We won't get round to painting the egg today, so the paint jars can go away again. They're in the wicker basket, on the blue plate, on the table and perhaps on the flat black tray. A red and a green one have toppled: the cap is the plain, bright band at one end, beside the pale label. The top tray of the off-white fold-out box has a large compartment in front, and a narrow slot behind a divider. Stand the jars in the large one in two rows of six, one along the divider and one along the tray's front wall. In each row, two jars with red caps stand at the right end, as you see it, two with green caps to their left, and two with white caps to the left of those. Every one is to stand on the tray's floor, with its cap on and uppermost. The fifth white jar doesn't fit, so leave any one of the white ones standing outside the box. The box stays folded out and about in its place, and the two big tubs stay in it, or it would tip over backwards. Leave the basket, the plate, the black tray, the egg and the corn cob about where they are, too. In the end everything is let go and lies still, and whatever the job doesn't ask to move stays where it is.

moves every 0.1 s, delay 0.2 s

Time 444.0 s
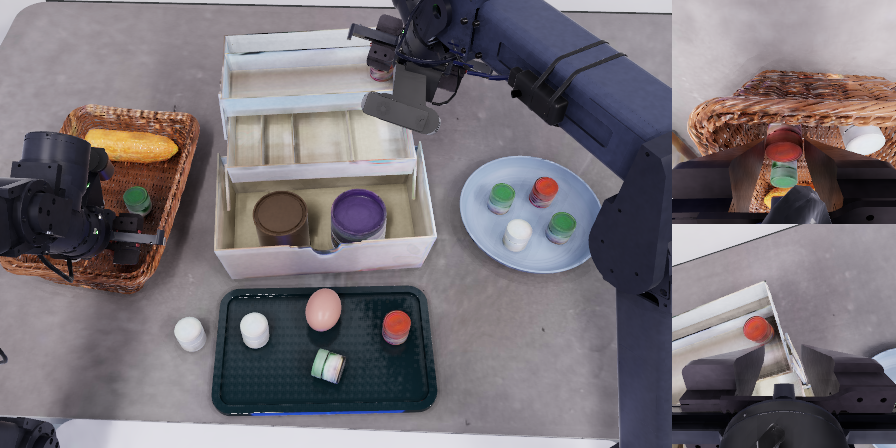C557 R523635395497580561591528468044 L426667351505590543400501510033

R514507490498537534500 L535458522502501500490
R512508490498537534500 L544462526503502500490
R511507490498537534500 L547466527504502500490
R510508491498537535500 L550470529505502500490
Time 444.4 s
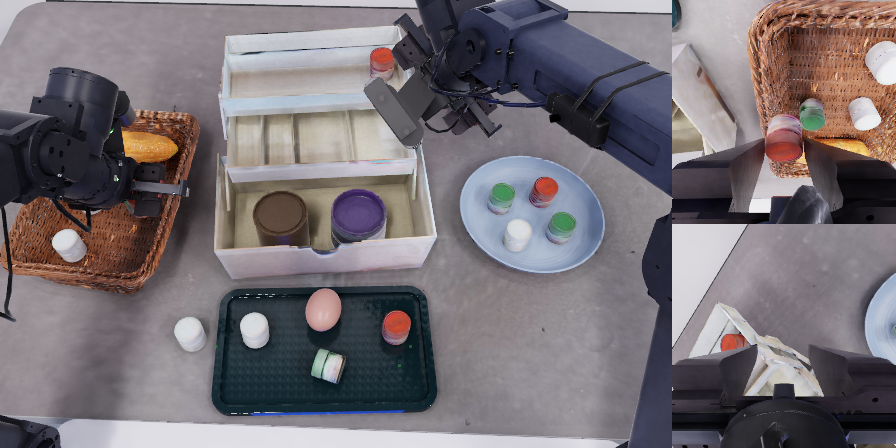C557 R530639389496579561551555433054 L440651360508588547401502514033

R511508492498536535500 L551472530506502500490
R511508492498536535500 L553475531506502500490
R510508493498536535500 L553477531506503499490
R509509493498536535500 L552480530506502500490
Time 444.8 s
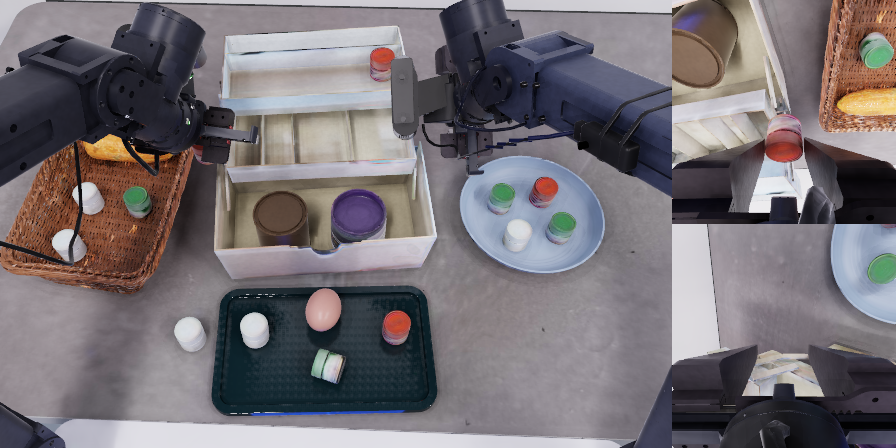C557 R536645385494578562492562422054 L463639371512584552402502520033

R510510493498536535500 L550482529506502500490
R511510492498536536500 L541487524504501501490
R512511493498536536500 L532491520502500501490
R513512493498535534500 L519495514
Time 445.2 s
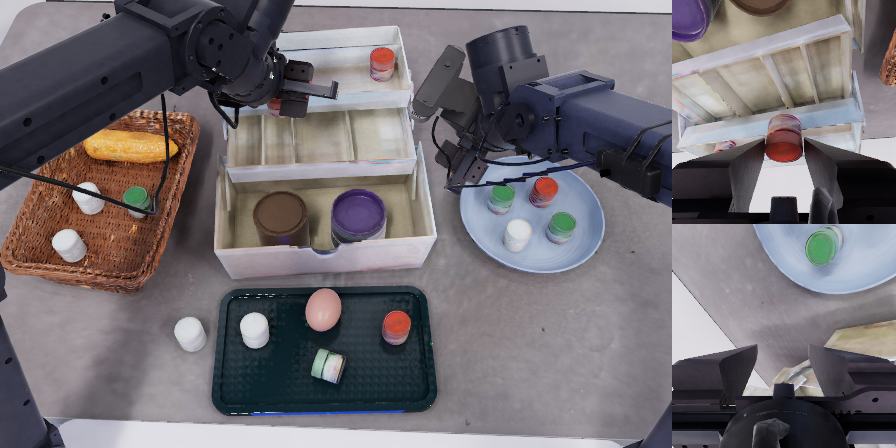C557 R541651380493577563437545437054 L484632382517580558403502526033

R513513493498533533500 L511498509
R512512494499528529500 L503500504
R511511496500523524500 L499501502
R508507498501514516500 L498501502
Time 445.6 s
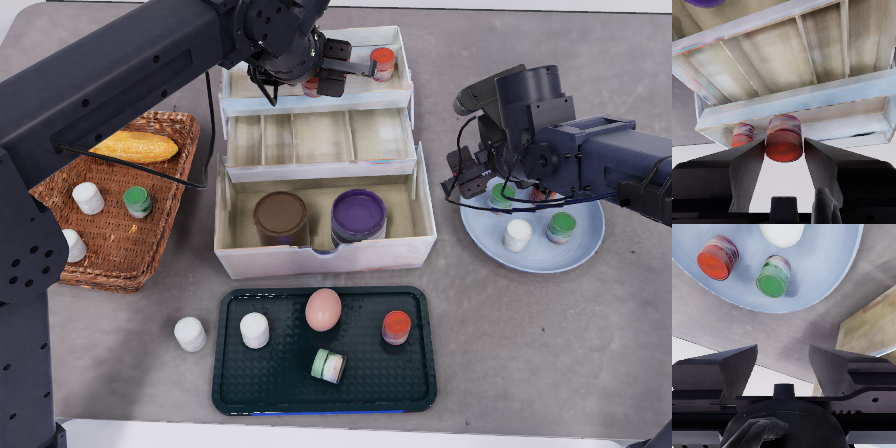C557 R548659376491576564405514470054 L491630385517580558403502526033

R506504499502507509500 L498501502
R501499501503503505500 L498501502
R499496502503501503500 L498501502
R498495503503500502500 L498501501
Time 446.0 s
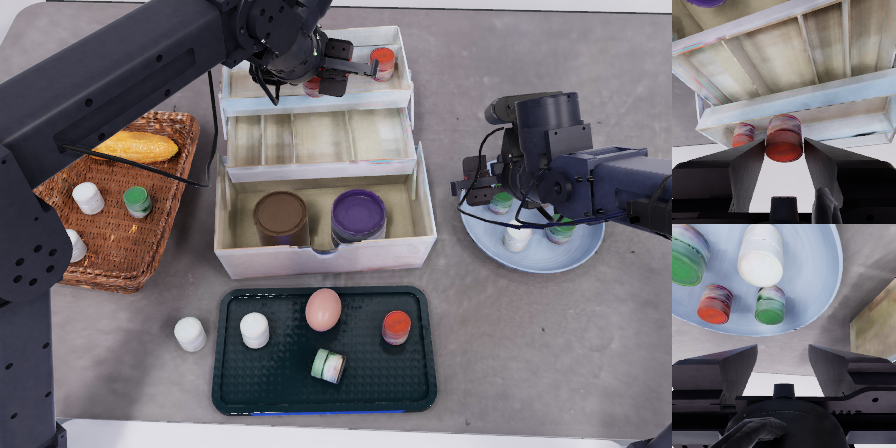C557 R551663374490576565401502483054 L490631385516580558403501526033

R498495502
R498495502
R498495502
R498496502
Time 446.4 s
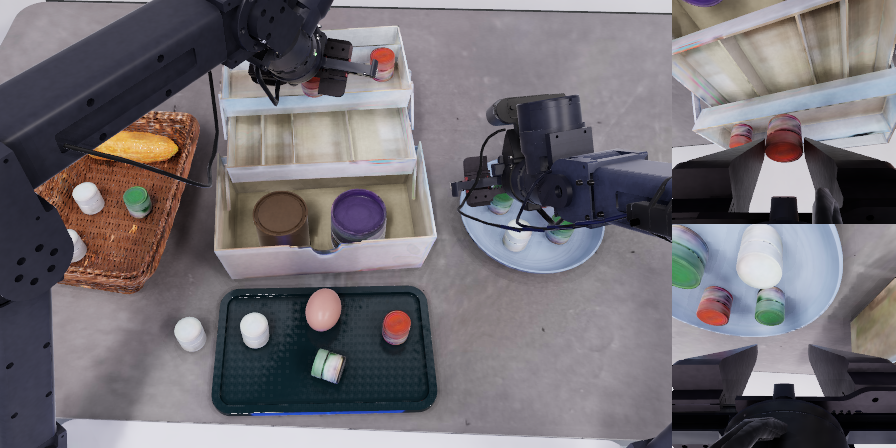C557 R551663374490575566401501483054 L490631386516580558403501525033

R499498501
hold
hold
hold
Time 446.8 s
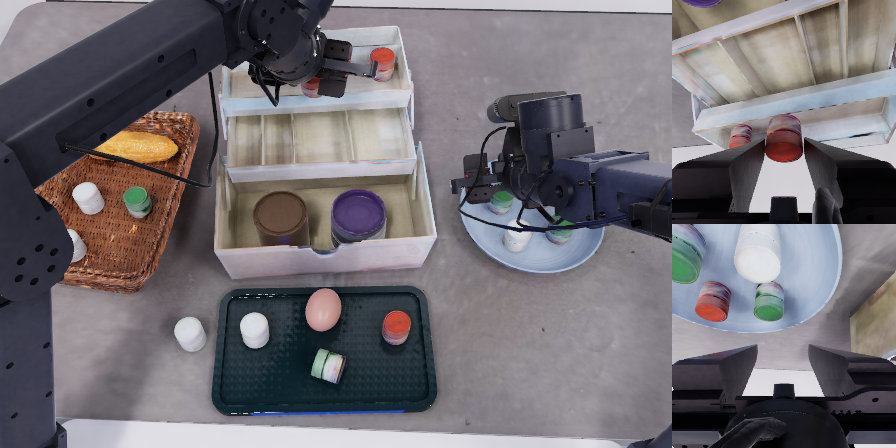C557 R550662375489574567401500483054 L490631386515580558403501525033

L504499503
L508499506501500499490
L517500512502501500490
L524501515502502500490
L523502514502502501490
L519502512
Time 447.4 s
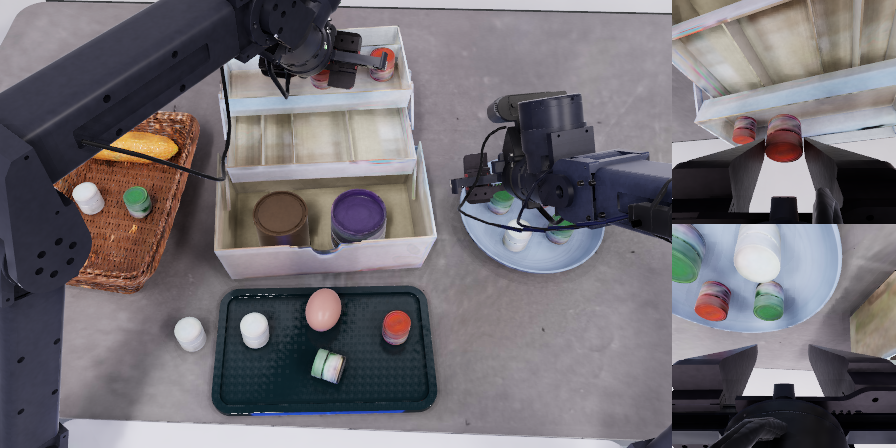C557 R550662375489574567401500483054 L496630390517578560403501526033

L512502508
L507503504500501501490
L503503505
L501503508
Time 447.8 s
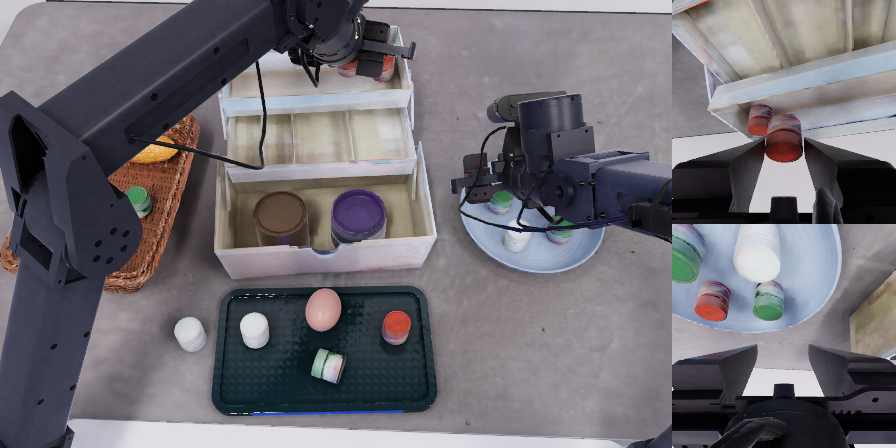C557 R550662375489574567401500483054 L501630394517577561404500527033

L499508512
L499512515
L498517516
L499519514
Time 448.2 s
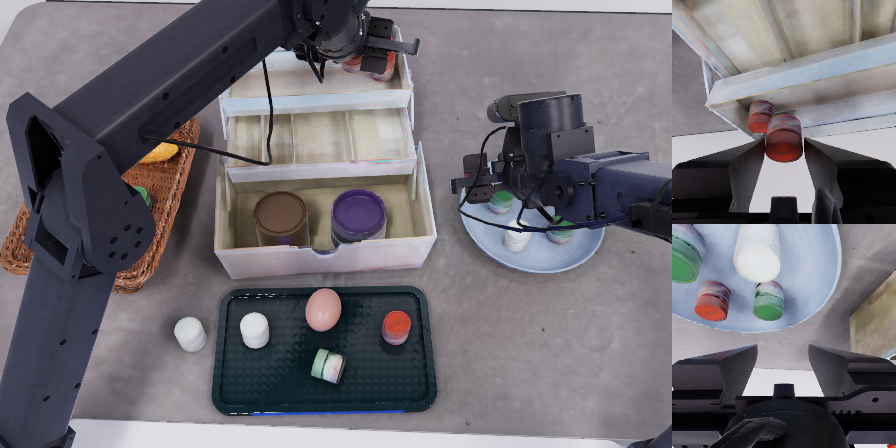C557 R550662375489574567401500483054 L502632398517577562404500526033

L502517510
L504516508
L507512506
L511511505
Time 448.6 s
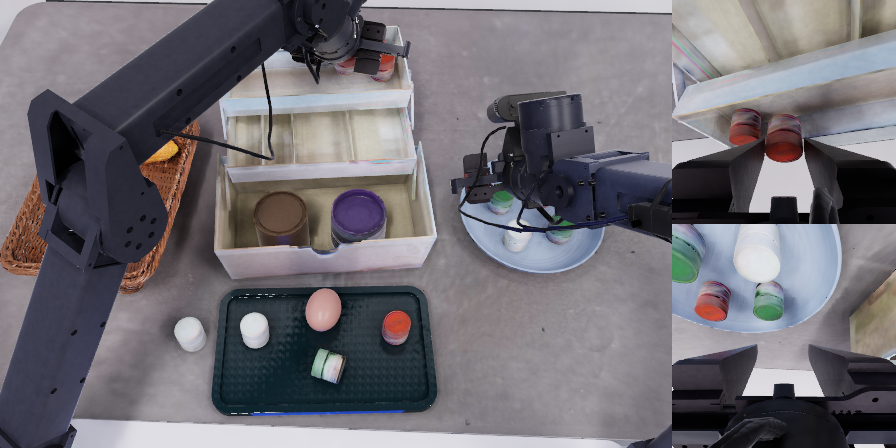C557 R550662375489574567401500483054 L500637403516577562403499526033

L510508503
L507507500
R505505499 L503505499499501500514
R510510497 L502504499499501500506
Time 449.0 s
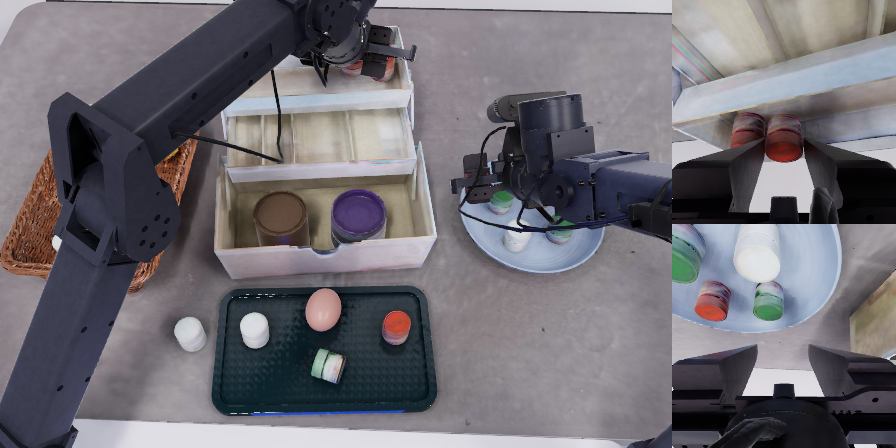C557 R550662375489574567401500483054 L503640404517577562404500526033

R512521497 L501504499
R511529499 L500504500
R506525500 L500499498
R503515502 L500494496
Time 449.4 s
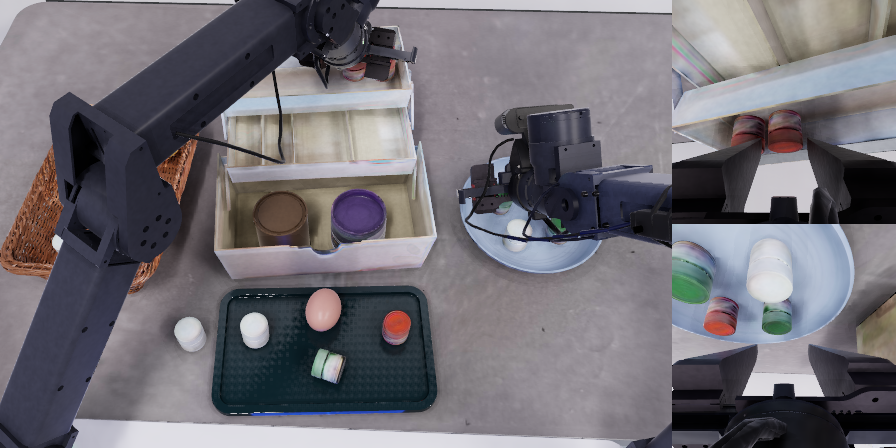C557 R554669373489574566401500484054 L503641404516577562404499526039

R500506503502499501465 L499486492
R501503501501499501465 L499479490
R501501501500500500479 L497483476499505500500
R501502501500500499488 L495491461498510501500
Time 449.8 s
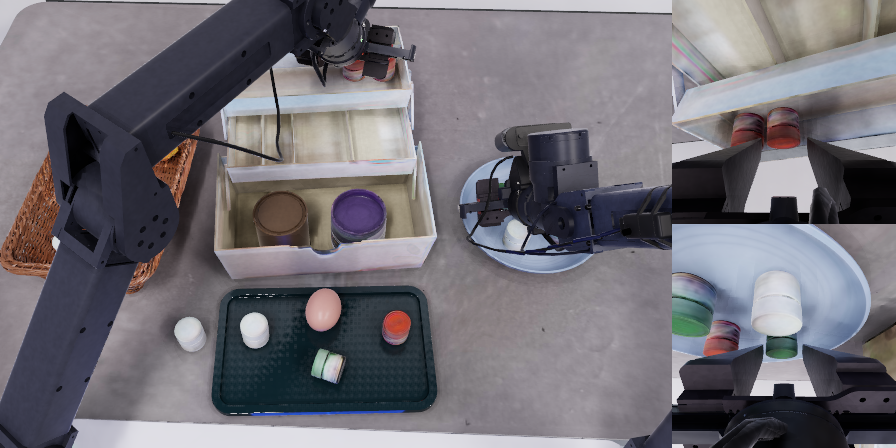C557 R554673373488573567401499484032 L502636403517577562404500526039

R501502500499500499488 L497501449498520502500
R500501500500500500488 L499508443499528503500
R501496500 L501514443500533505508
R501490500 L502515446501535505508
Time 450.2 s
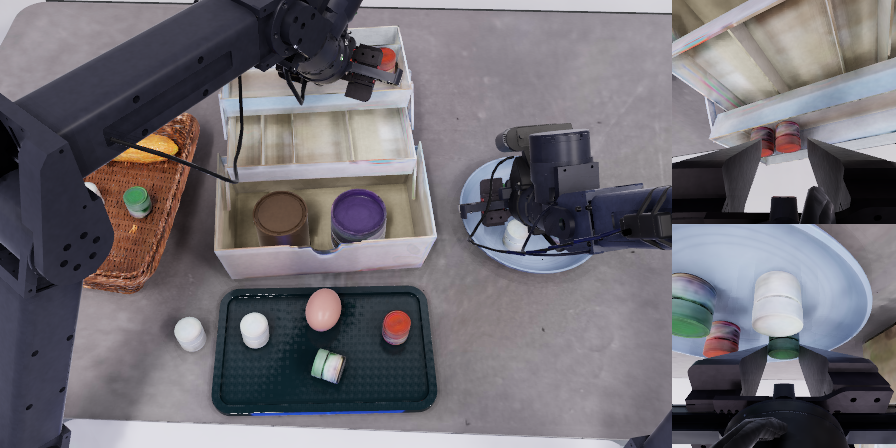C557 R554673373488573567401499483032 L498637384525580555411497545039

R491478501 L503516450502536504505
R482469503 L502516452503537504500
R468460503 L503517453505537503500
R463456502 L503517452506537502500
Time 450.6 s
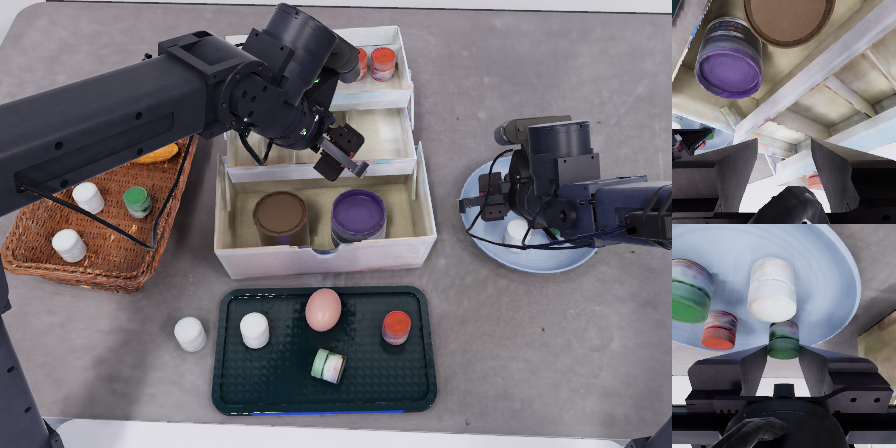C557 R550666374486573567402499482032 L495644364539582542437491577046

R458452502 L503517453506537500500
R459453502 L503517453507538498500
R461457501499503499490 L503519450506538497500
R464462500499503499490 L503520448506537496500
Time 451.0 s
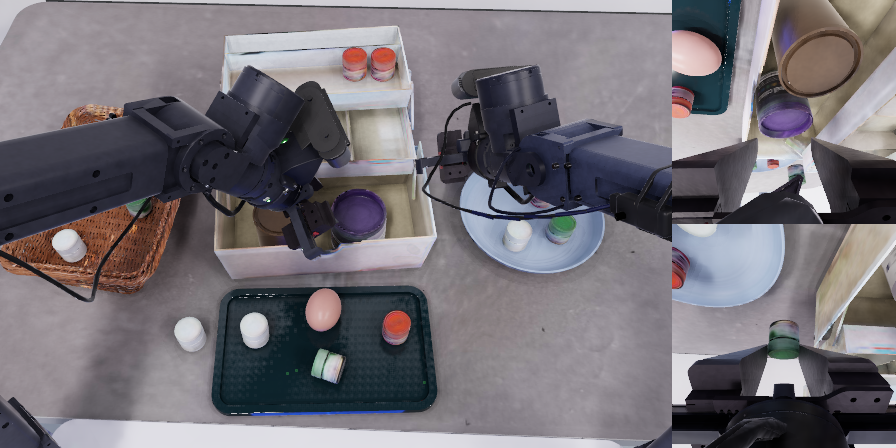C557 R533647376486572568402499481032 L494652347553581526476484596046

R472470500498503499490 L502521447505535494500
R478475501499503499490 L501520446504533493500
R487484500499503499490 L501516453503526494500
R492490500 L501512460502520495500
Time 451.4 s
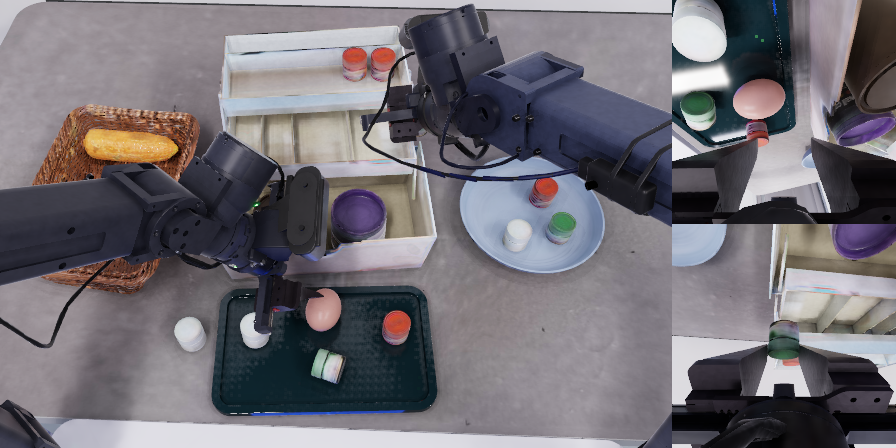C557 R520634378486572568402499482032 L492662327562578506516479596046

R499495501 L500506473501512496500
R502498501 L500503481500507497500
R502499501 L502499489499504497500
R502498501 L502498493498503498500
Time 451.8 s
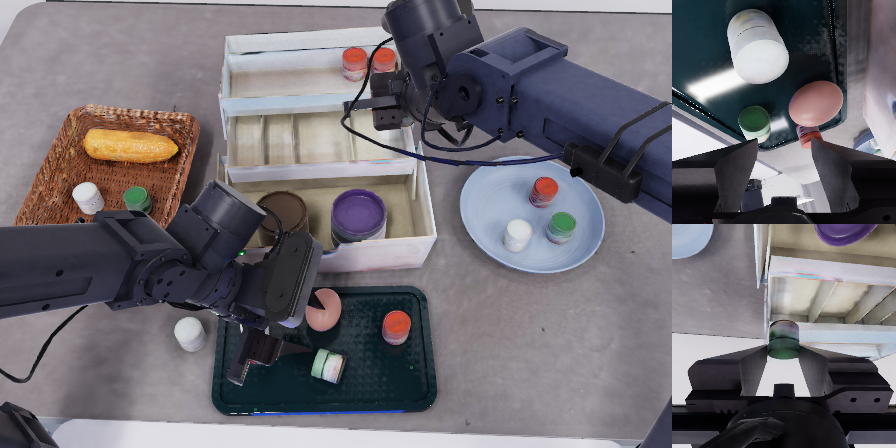C557 R517632377487573567402499482032 L490666317565576498531476592046

R502498501 L502497494498502498500
R502498501 L502498494498502498500
R501498501 L502498495498502498500
L502498495
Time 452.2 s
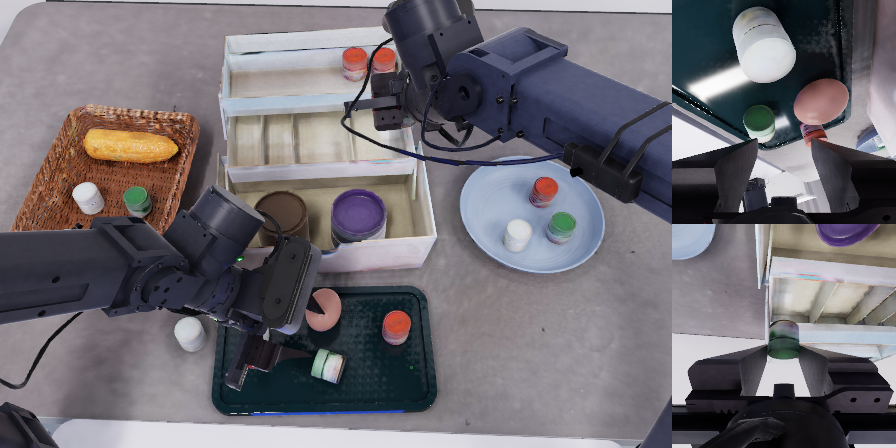C557 R518632377488573567401499483032 L491666317565576498531476592046

L501499496
L500499497
hold
hold
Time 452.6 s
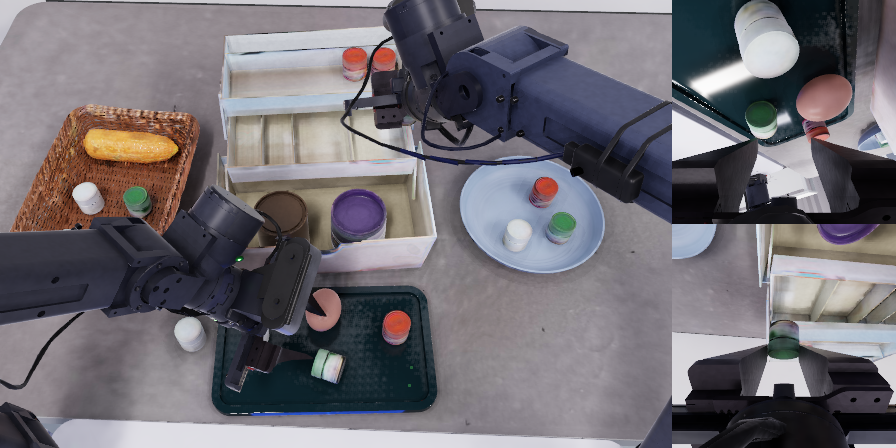C557 R518632378488573568401499484032 L491665316566575496532477592046

hold
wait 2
R495499504
R489497508
R475495516
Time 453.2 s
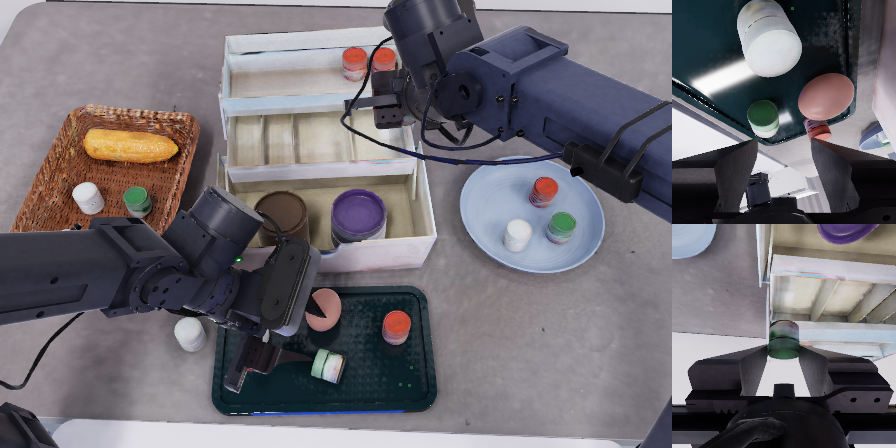C557 R517631378488573568401499484032 L491665315566575495532477592046

R464493523
R459496525
R460500523
R468503519
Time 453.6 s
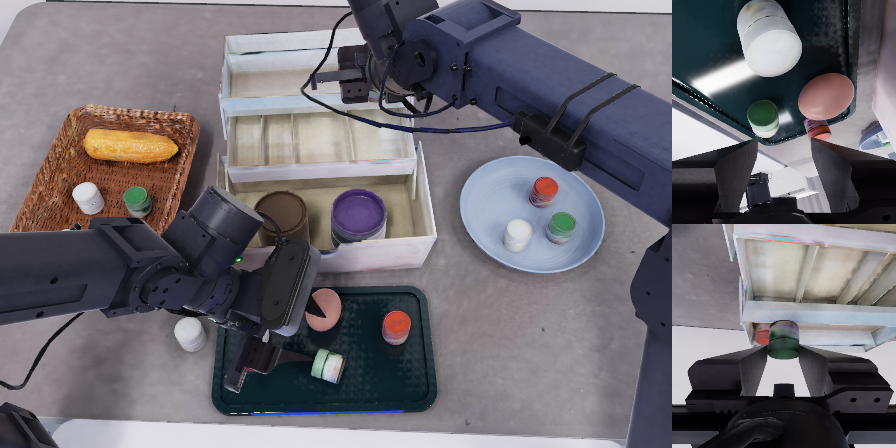C557 R504628388487572568401499483032 L491665315566575495532477592046

R474506514499500499490
R485506509
R491505506
R496504507
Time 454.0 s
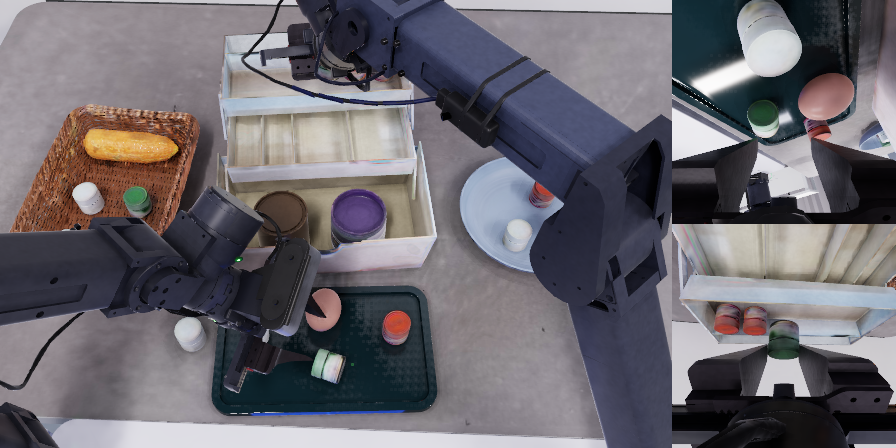C557 R493629394487572568401499483032 L491665315566575495532477592046

R499505508
R500510512 L502505495
R500513517 L504509491
R500517517 L507519491
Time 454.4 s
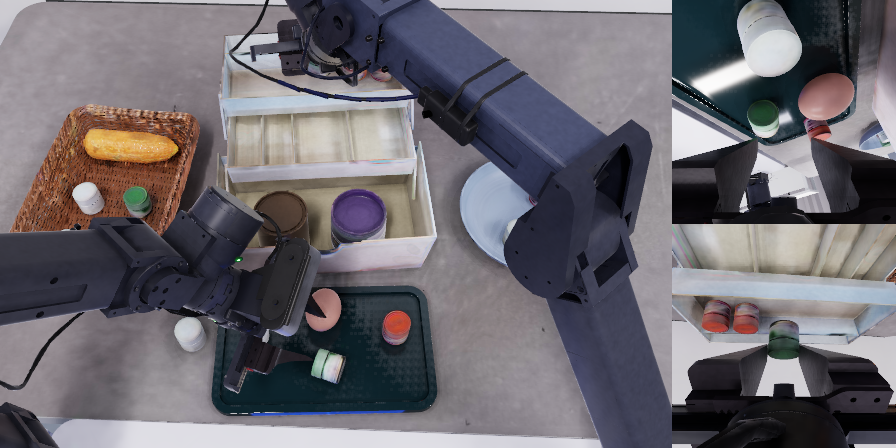C557 R492630398488572569401499484032 L491666314566575495533477591046

R499520514 L508527495
R499519510 L506523500
R499517508 L504513505502498499500
R503513507 L503505506502499499494
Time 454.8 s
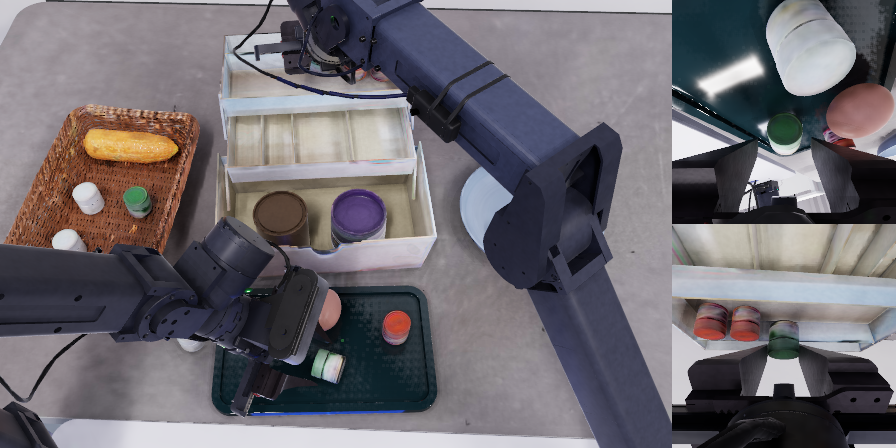C557 R492636403489573568401500484032 L493675310566575493535478591046

R506512507 L501503504502499500494
R506506505 L500501503501499500475
R503500504 L500501503501499500478
R501501502501499501514 L500502502500499500487
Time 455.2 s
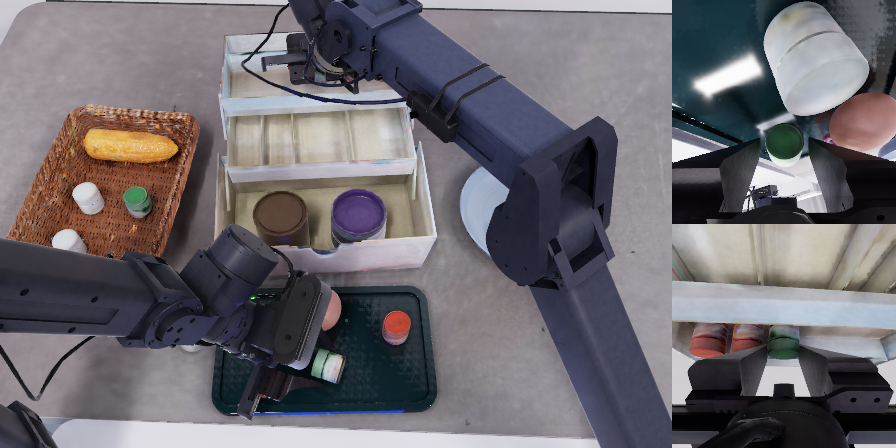C557 R494640405489573568401500484032 L494676311567574494534476591033

R500501501500499501506 L500502502500499500487
R499500501 L499496500501499501487
R499500500 L498490498
R499498498 L497478509503501503490
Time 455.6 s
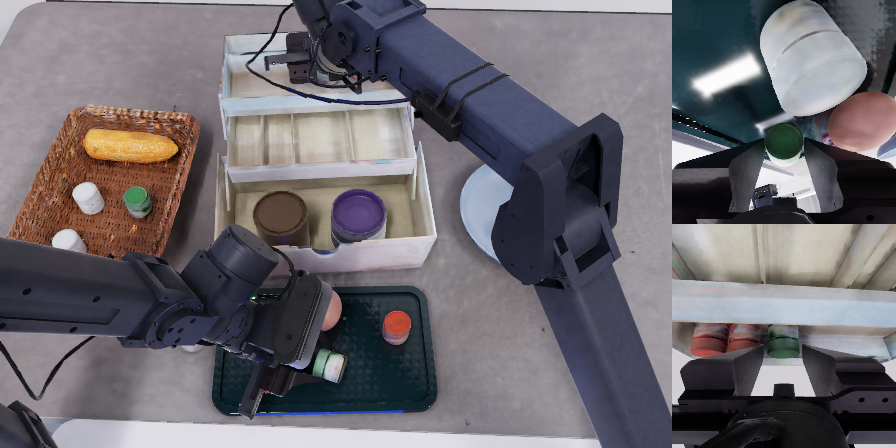C557 R494640405488572568401499484038 L494676311567574495534476591033

R500496496 L497469519504503505490
R501488493 L494462534511508511490
R501481489 L490461542516512518490
R516477486 L488464545520515523490
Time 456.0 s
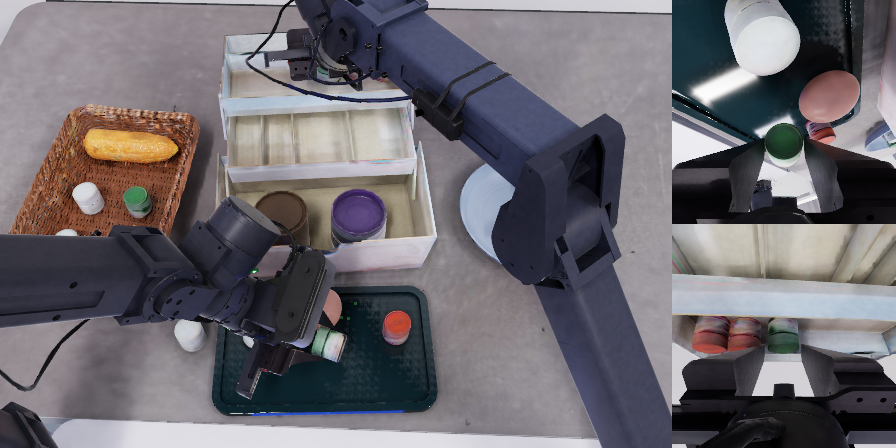C557 R494639404488573568401499484038 L494664319562578499538471588033

R531479483 L486469543520516525490
R549487484498501500500 L486473542521516526490
R561494485497502500500 L486475543521516526490
R566505484495502499517 L486477543521516527490
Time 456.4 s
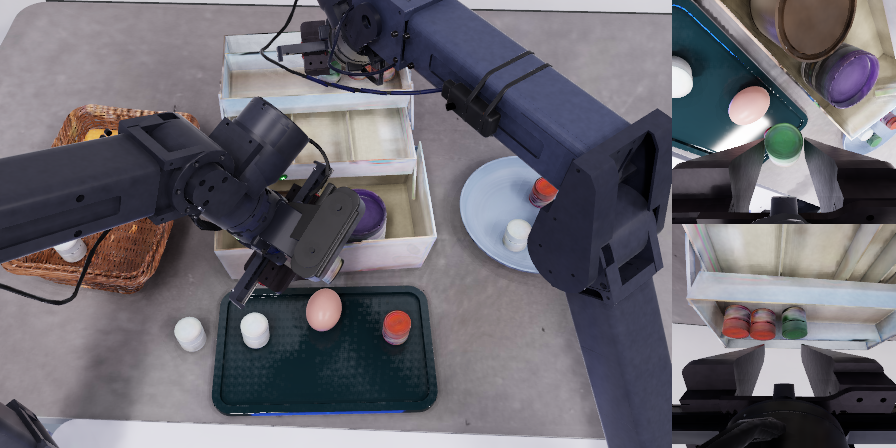C557 R504630397488573567401499484038 L492649338540590514561462569033

R565511484495502499517 L487477543521516526490
R560519483494502500510 L488478544522516526490
R560524483494502500500 L489478547522516526490
R557531483494502500500 L489479551522516526490
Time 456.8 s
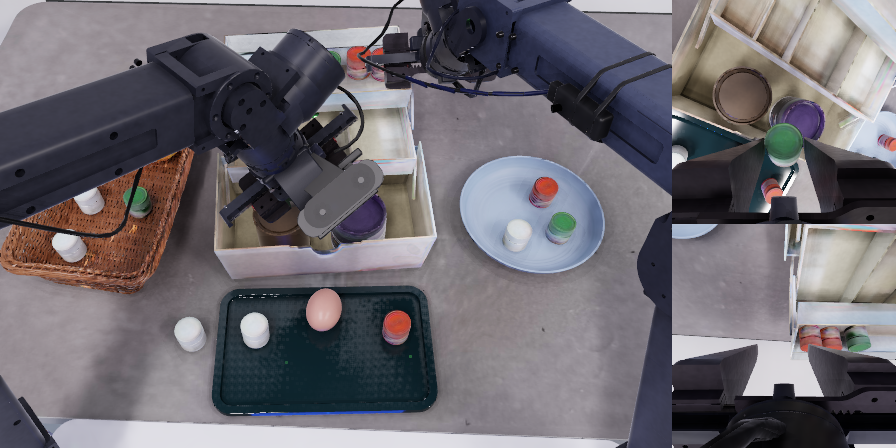C557 R531634390493578562401499490054 L489640355517592536583467545033

R553536483495501500500 L489479553523516526490
R546540483496501500500 L489482557522514525490
R542541484496501500500 L489483562521513523490
R531535488 L490490555516510518490
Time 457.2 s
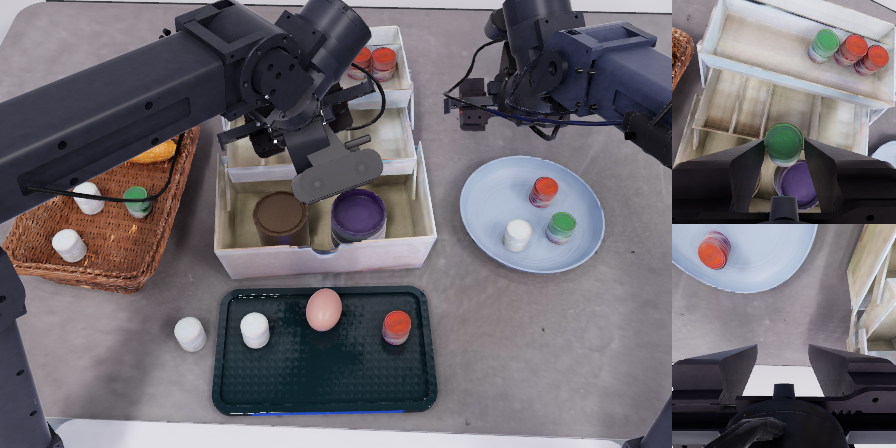C557 R553648381497584555400499495054 L487632374501580560597484520033

R523529491499499500500 L492495547513508514490
R512519495 L495499532507505509490
R507512497 L497500522504503505490
R502505499 L498500511
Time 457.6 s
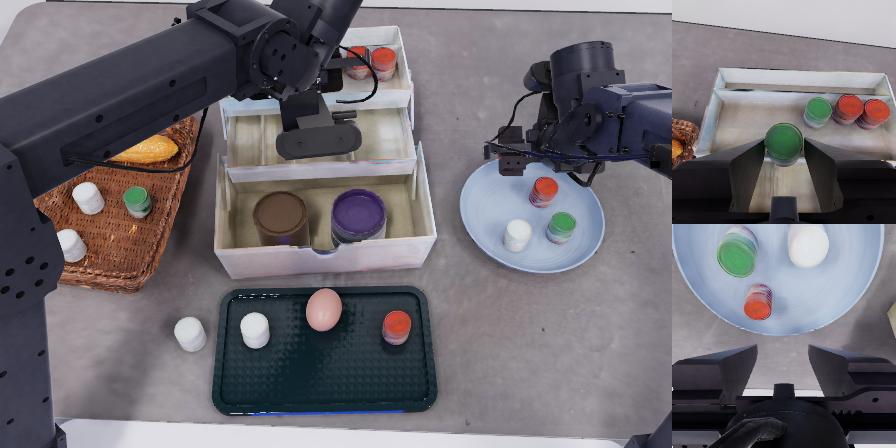C557 R564661376499586551400500497054 L484631392495568573600498508033

L499500505
L500500502
hold
L500501502
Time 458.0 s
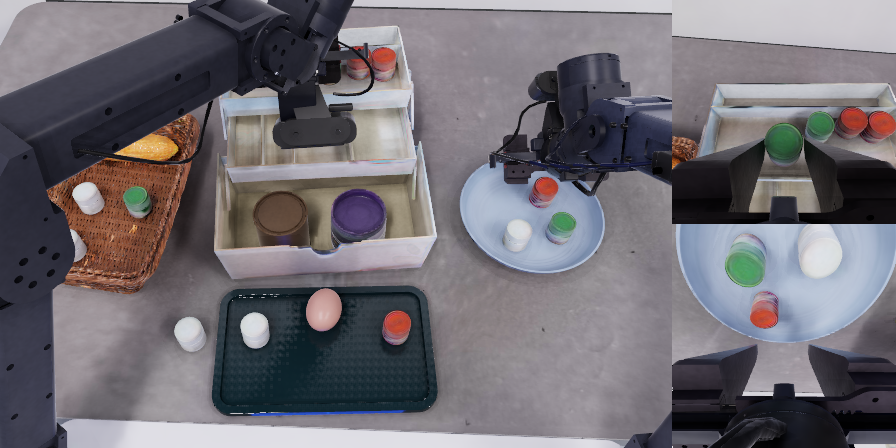C557 R565662376498585552400500496054 L484630394495567574600500507033

L499501502
hold
hold
hold
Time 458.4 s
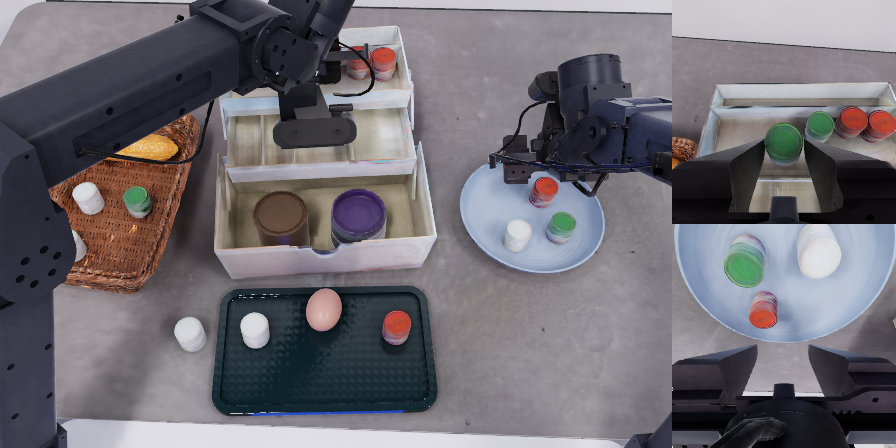C557 R564662376497585552400500496054 L484631395495567574600500507033

L499502504
L498504508
L497508513
L498510517
R506505500 L499513516
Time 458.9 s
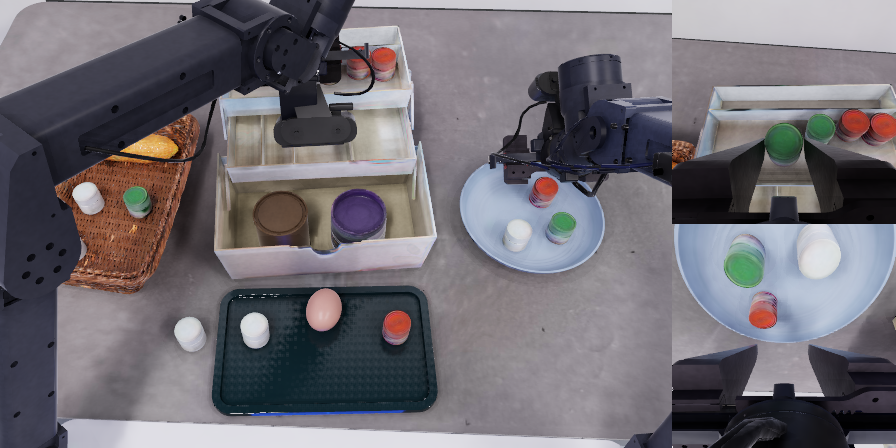C557 R564662376497585552400500496054 L484632397495567574600501507033

R512510499 L500516515
R514521500 L501516511
R514530501 L501515508
R507526501 L504510505
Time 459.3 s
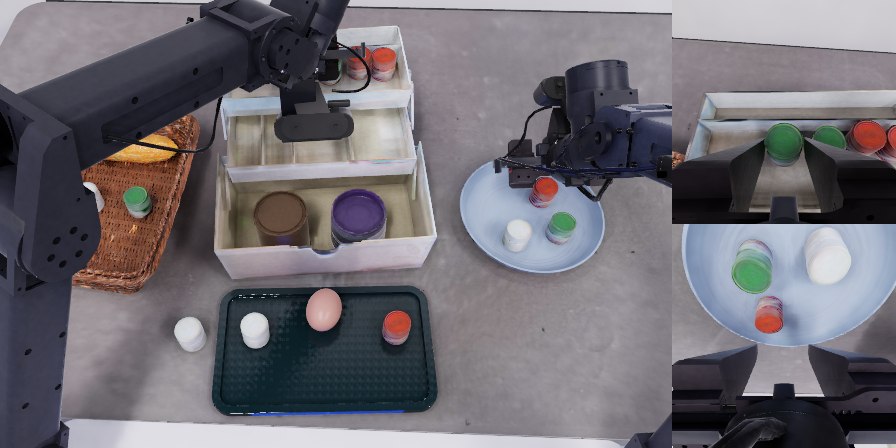C557 R568665376498585553400500496054 L483638403494567574600501507033

R502517501 L507509504
R499507503502500501465 L506507503
R500504501501500501465 L504504502
R500502501500500500478 L503502501500499499514
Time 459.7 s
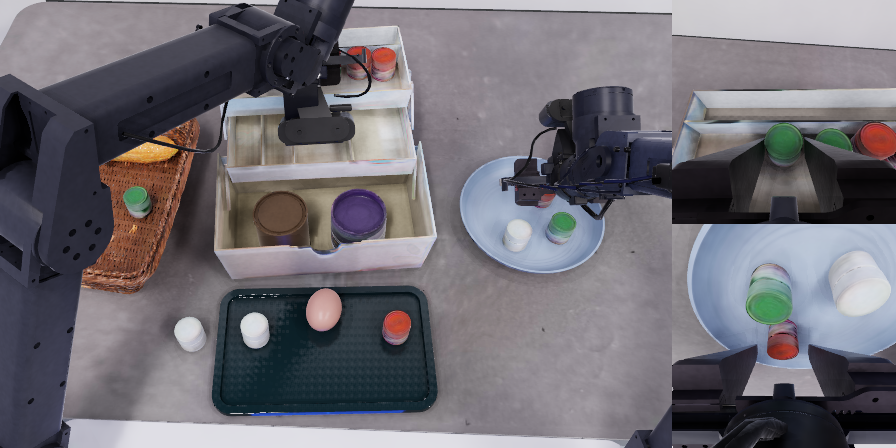C557 R570673376497585553400499496042 L484642405494567574600501507033

R500502500500500500488 L502501500500499499506
R500502500499500500488 L500501499
R500502500499500500488 L499502498
R500496499 L499498497
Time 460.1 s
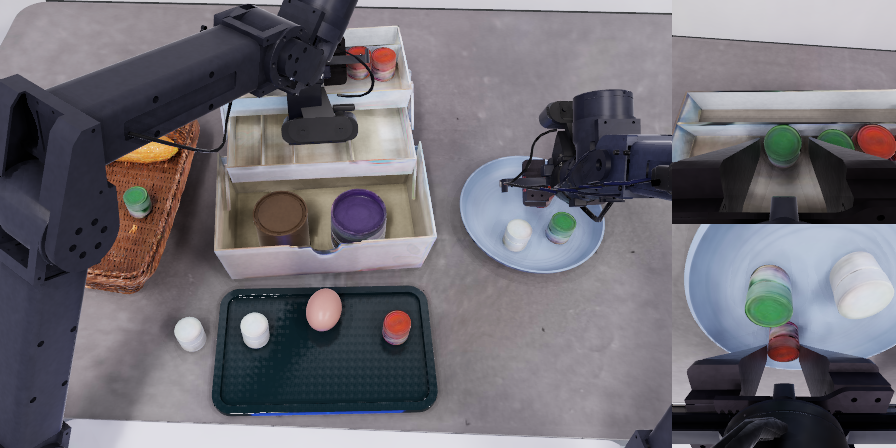C557 R570673376497585553400499496033 L485641406494567574600501507039

R500490499 L499493496
R491479500 L500485492
R481468502 L500477489
R469457504 L498479476499495492500
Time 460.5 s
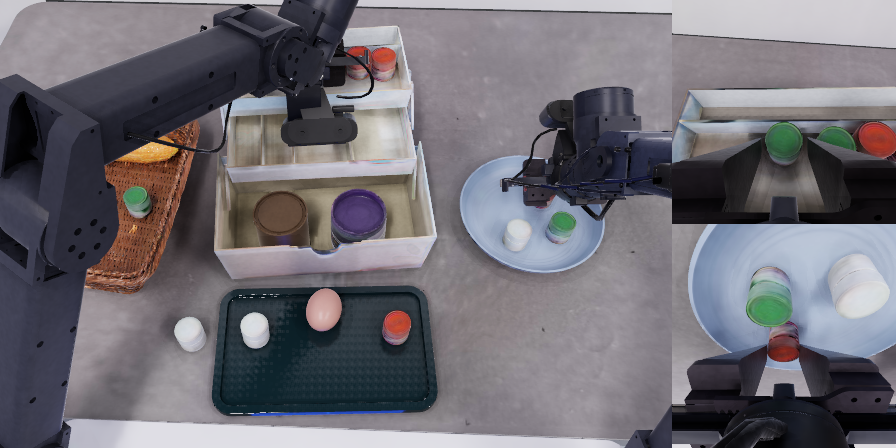C557 R569671375496586552400499495033 L485640404494567574600501507039

R465452505 L494484465498490486500
R461450507502501500490 L490494457496483476500
R460451508503501500490 L489500455495478468500
R458454511503500500490 L488506458493474464516
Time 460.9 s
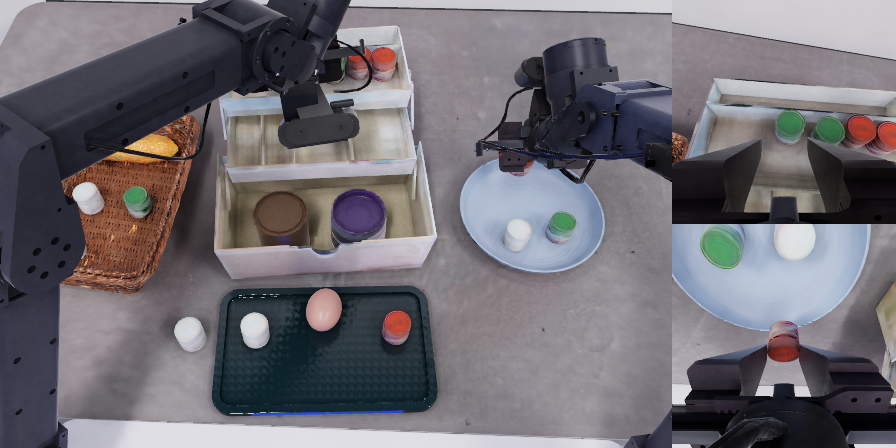C557 R555653379495584554400498493033 L482634393496569572597486518039

R457457514503500500490 L489507462493473463516
R454463516 L489510465492472463510
R452466517501501500490 L490510468491471464500
R452476516 L491510470490470464500
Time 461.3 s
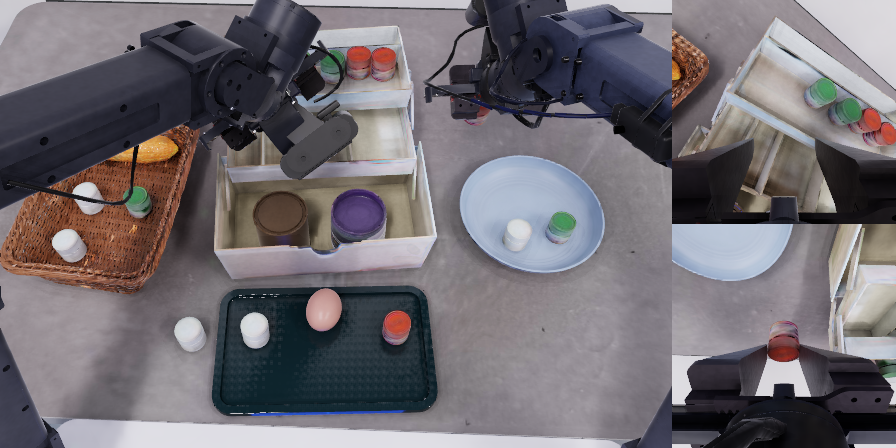C557 R537635387493581558400498490033 L476637378505576565573453550054

R454485515 L491510470489469465500
R462497512498503498490 L491511470489469466500
R469503508498503498490 L491512471488468466500
R482505504499502499490 L492513472487468467500
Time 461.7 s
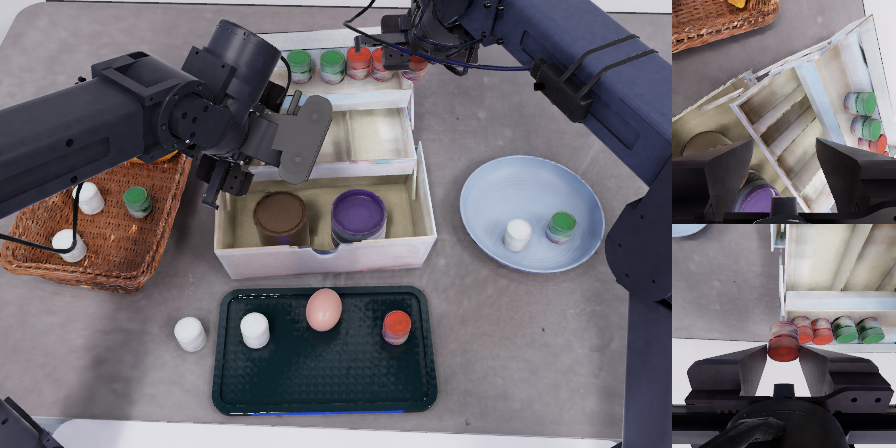C557 R517628394492580559401498490033 L471641367513581557526442577055

R490504502 L492512472486468468500
R497500502 L491514470485467469500
R500499502 L491515469485467470500
L491516469484468472500
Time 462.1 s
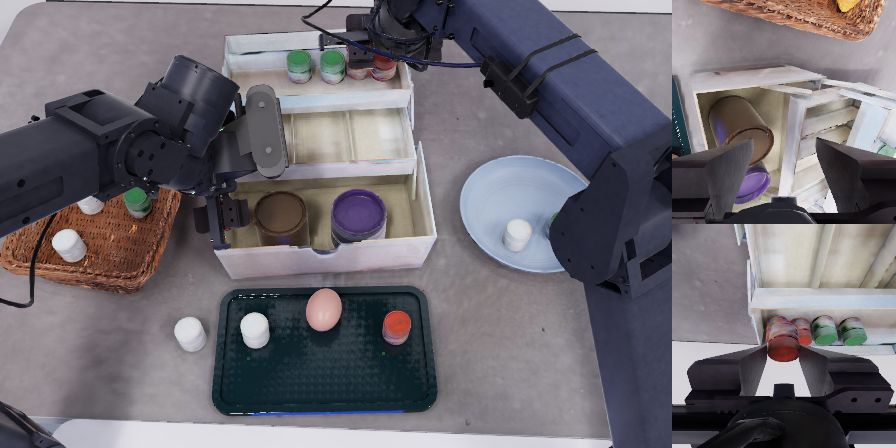C557 R512630396492581558400498490033 L466648356522585548473458586055

L491517469485470473500
L492516472487475478500
L493515475489479482500
L496509483494487488500
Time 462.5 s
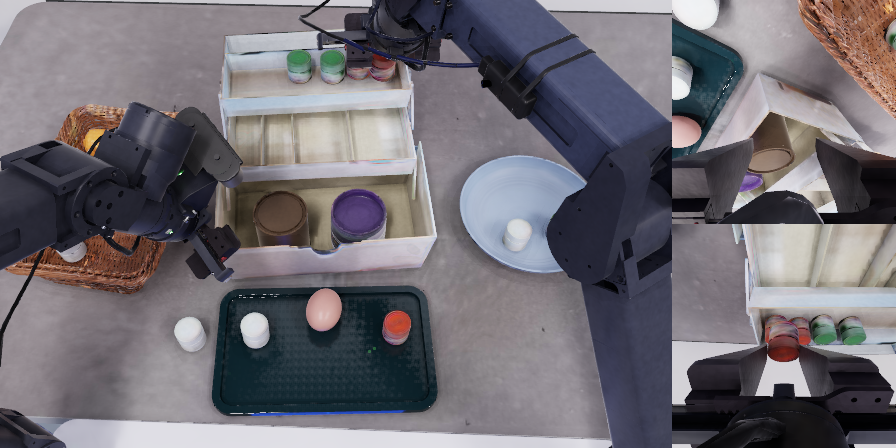C557 R512630396493581558400498491033 L460656343530586540434488574055

L498506488497493493500
L501501495500497496500
L501498499
L502497501
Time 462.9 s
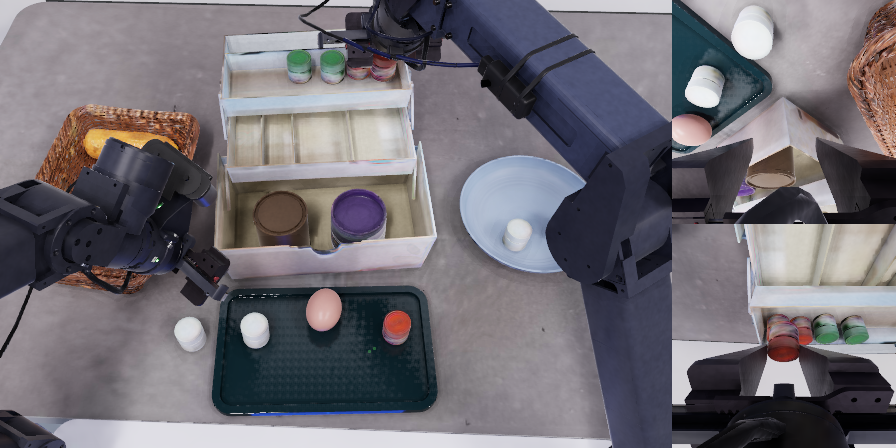C557 R512630396494581558400498491033 L458660338533586538425499566055

L502497501
L502497501
L502497500
L501498500
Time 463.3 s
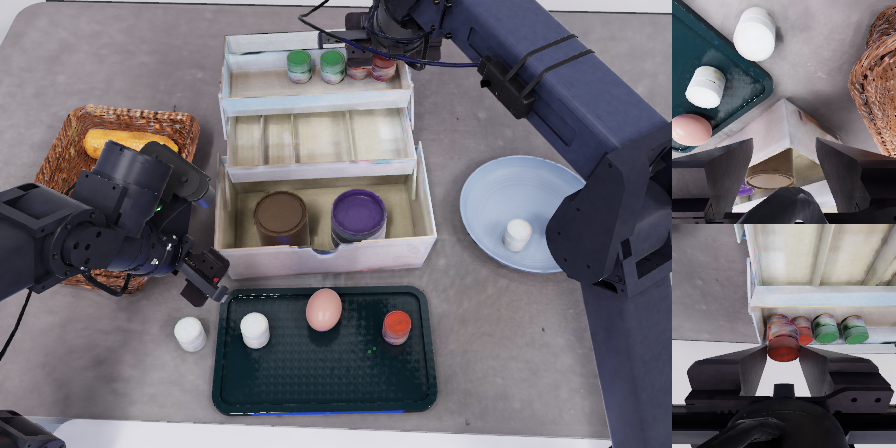C557 R512630396494581558400498491033 L458659338533586539425500566055

hold
hold
hold
R500504501499500499490 L498501495
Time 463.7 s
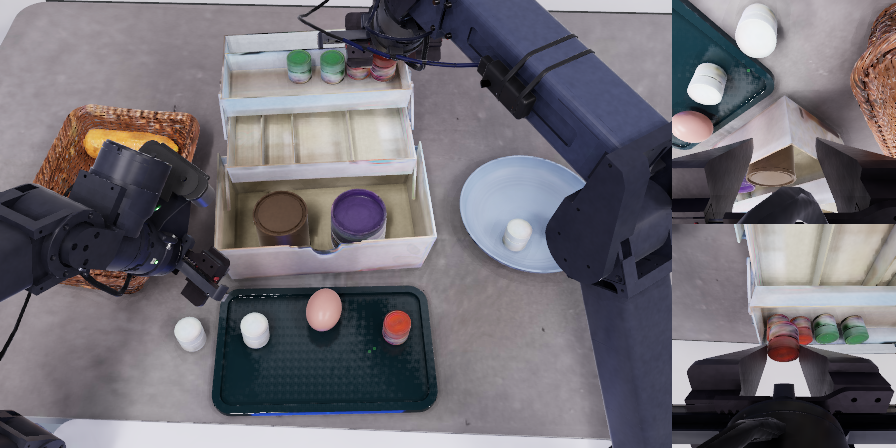C557 R512630396494581558400498491033 L459659338534585539425500566055

R500508502498500499490 L496503490
R500516501496500499490 L492509479
R500520501495500500490 L489514470
R501519501496500500490 L488522469
R501517500496500500490 L489528471500500502500
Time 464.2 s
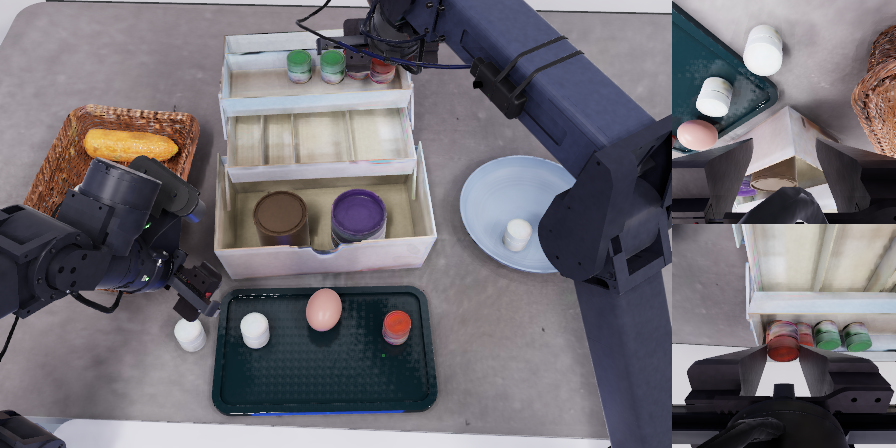C557 R512634397495583555400500492033 L455662331535585540424501565055

R501512501 L492528481
R502510501 L495524491
R503507501 L498515499
R502502500 L499510502
